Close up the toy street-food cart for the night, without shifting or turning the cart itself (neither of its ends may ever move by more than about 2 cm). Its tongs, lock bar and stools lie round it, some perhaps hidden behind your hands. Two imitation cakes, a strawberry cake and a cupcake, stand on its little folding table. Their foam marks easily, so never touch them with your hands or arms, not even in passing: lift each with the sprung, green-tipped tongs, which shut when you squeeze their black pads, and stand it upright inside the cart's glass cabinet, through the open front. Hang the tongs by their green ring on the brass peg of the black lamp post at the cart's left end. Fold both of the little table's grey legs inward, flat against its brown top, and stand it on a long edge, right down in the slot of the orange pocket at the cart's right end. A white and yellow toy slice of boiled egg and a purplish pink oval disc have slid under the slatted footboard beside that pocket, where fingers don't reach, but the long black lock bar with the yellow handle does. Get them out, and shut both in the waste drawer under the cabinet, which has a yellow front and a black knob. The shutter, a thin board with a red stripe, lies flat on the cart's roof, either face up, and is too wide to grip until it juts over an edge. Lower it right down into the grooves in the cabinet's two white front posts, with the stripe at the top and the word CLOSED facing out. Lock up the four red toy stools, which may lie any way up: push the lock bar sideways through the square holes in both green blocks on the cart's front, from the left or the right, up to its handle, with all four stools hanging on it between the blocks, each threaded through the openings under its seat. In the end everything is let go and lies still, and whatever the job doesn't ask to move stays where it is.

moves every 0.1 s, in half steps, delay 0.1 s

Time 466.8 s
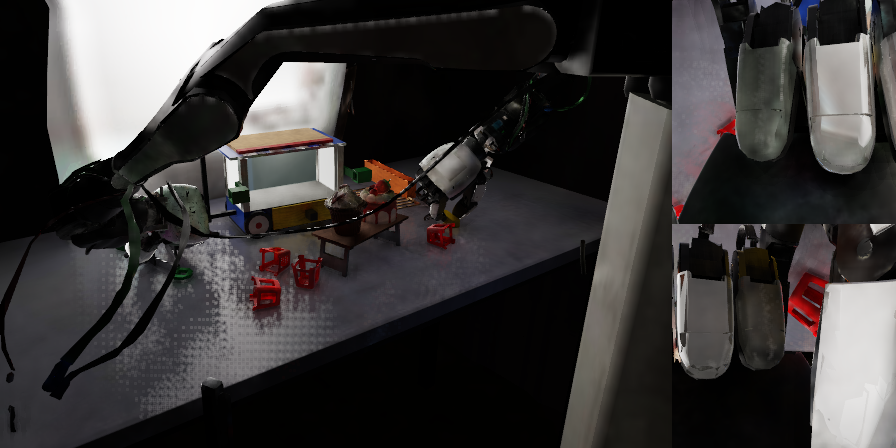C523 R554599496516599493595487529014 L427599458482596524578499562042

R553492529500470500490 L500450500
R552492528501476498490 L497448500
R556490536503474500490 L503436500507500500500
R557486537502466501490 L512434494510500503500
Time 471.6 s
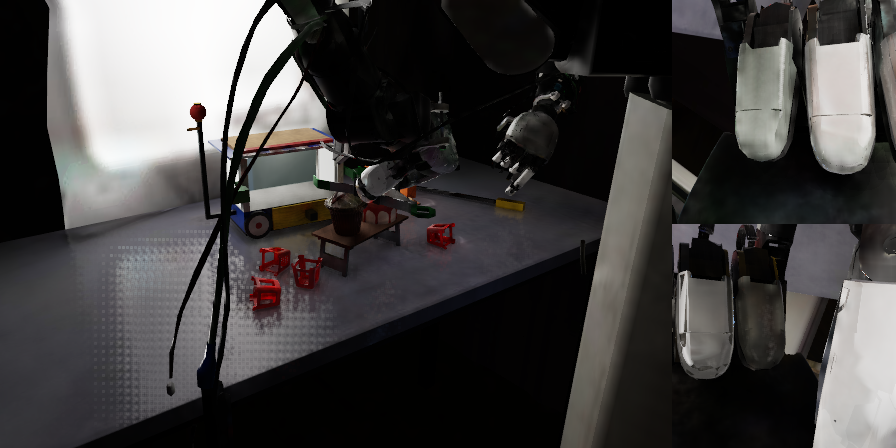C523 R590589515517598506553485583033 L515563434481596523579501561042

hold
hold
hold
L499520504497498498500
L498538509495498494500
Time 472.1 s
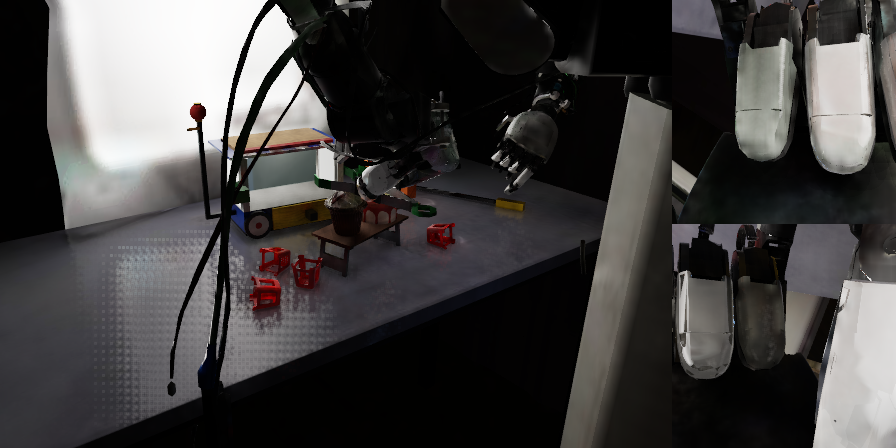C523 R589589515516598506553486583033 L516563435482596523579500561042

L504550505495500494500
L503550502
L507548498
L508542496
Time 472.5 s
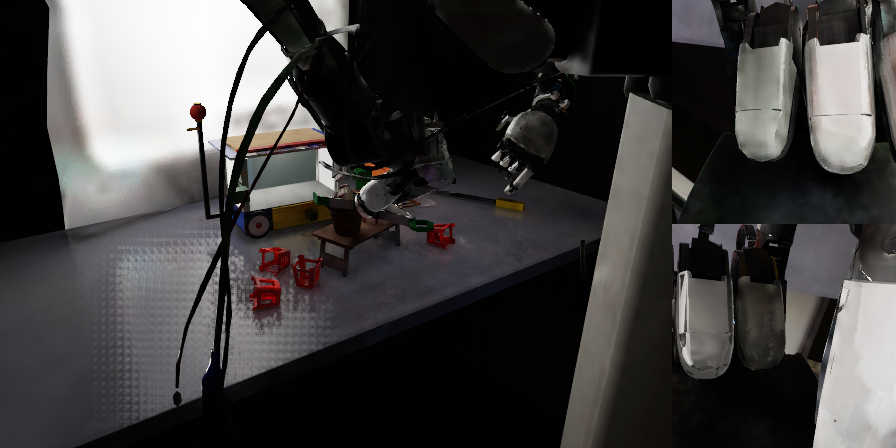C523 R589589515516598506553486583033 L515570436484596522578499562042

L505536496
L505522496
L502518497
L501516498
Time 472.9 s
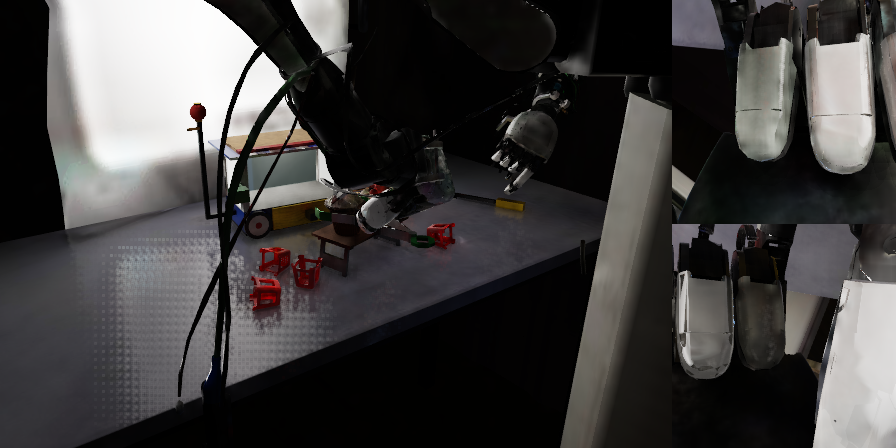C523 R589589515516598506553486583033 L516575436485597521579499562042

L501520498
L501520498
L501520498
L500516497
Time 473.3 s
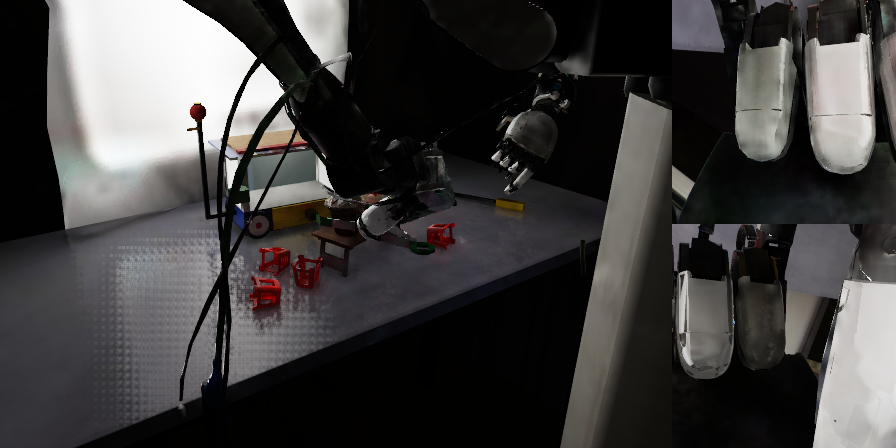C523 R589589515516598506553486583033 L516578436485596521579499562042

L500510497500500500478
L500506497500500500478
L500504497500500500484
L498504499499500502494
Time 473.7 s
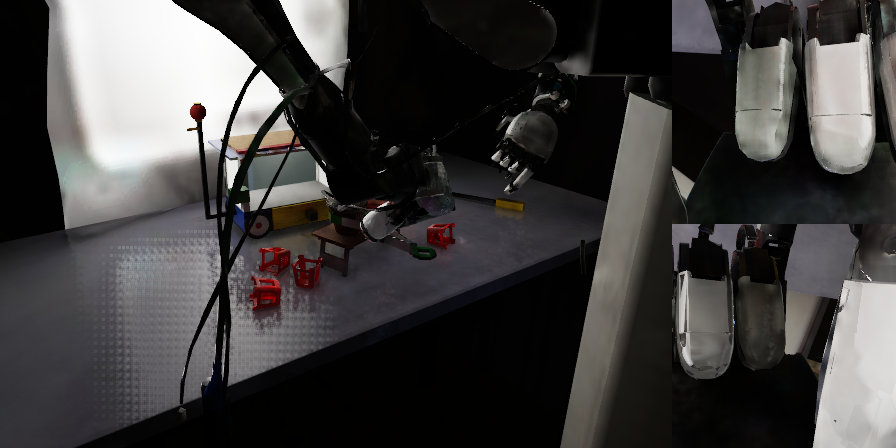C523 R589589515516598506553486583033 L516579436485597521579498562025

hold
hold
hold
hold
